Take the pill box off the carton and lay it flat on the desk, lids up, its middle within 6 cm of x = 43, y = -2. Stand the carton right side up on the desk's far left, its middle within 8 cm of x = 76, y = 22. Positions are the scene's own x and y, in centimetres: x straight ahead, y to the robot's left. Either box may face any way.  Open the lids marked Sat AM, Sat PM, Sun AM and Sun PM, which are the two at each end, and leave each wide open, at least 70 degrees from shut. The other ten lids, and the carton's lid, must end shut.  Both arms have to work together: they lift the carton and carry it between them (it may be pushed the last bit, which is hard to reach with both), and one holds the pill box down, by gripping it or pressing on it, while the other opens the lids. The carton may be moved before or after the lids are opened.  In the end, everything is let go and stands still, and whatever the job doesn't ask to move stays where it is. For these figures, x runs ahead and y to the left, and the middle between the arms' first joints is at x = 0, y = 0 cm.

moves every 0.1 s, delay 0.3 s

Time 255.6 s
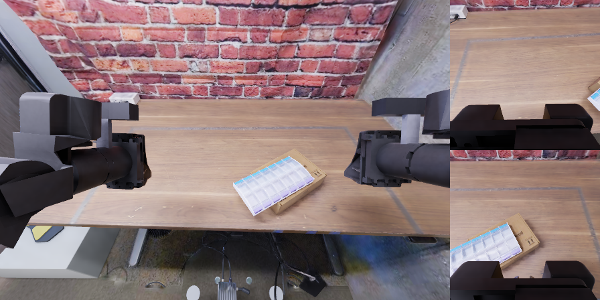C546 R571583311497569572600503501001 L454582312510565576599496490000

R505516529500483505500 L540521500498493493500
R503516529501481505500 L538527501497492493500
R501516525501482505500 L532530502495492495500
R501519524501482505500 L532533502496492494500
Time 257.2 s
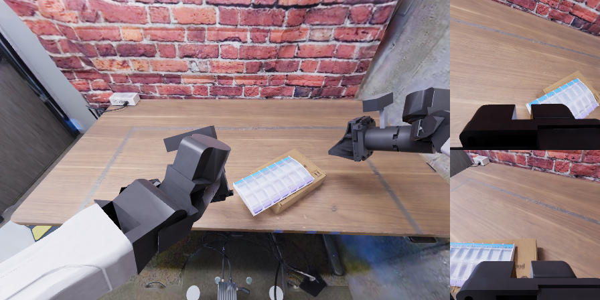C546 R575596339445556562580514558000 L496594313519557580594467501000

R491528492494491506500 L503530502498497499500
R492525492494492506500 L502528501498497500500
R492524493494493505500 L502528500497497500500
R492526493493493505500 L502529499496498501500
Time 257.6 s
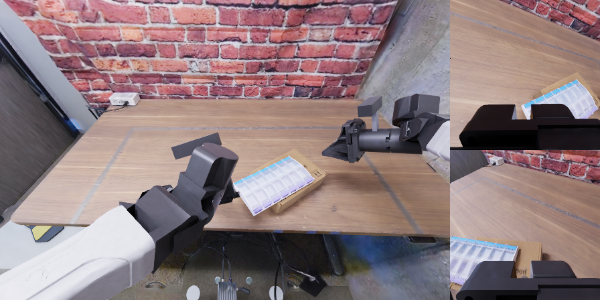C546 R572600340436553556572516567000 L499599315520556581593463502000

R491527493493494505500 L502530499496498501500
R491525492493494505500 L500529497496498502500
R493523491493496505500 L499527496496498502500
R494521491492497504500 L498525495496498503500
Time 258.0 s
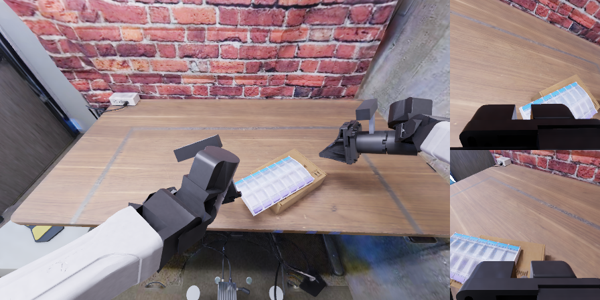C546 R571602341433551554569516570000 L501601316521554581592461503000

R495520491492498504500 L498524495496499503500
R495521491492498504500 L497524495495499503500
R496521491492498504500 L497525494495499503500
R496519492492498503500 L497522494495499503500
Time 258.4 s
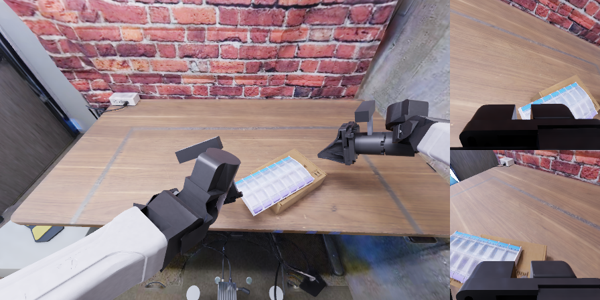C546 R571602341432550553568515572000 L501602316521554582592460503000

R497513493494499502500 L498514496497499502500
R498504496497500501500 L499504499
R499498499
R500497500
